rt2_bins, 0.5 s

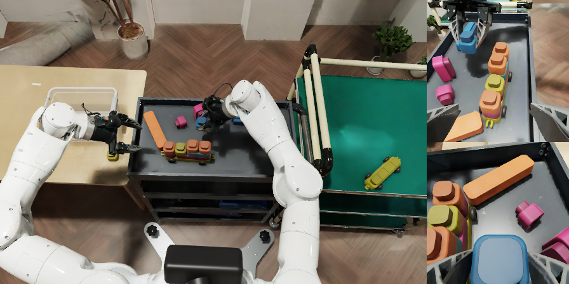R 582 36 217, 5 61 -79, 99 -12 -3, 42. L 470 243 298, 16 -77 -62, -98 -17 -4, 67. Camera 8 -3 1199, 45 0 -89, 4 -100 3

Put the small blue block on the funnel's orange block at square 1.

0 105 182 137 128 125 137 255 128 128 128 128 128 128 23
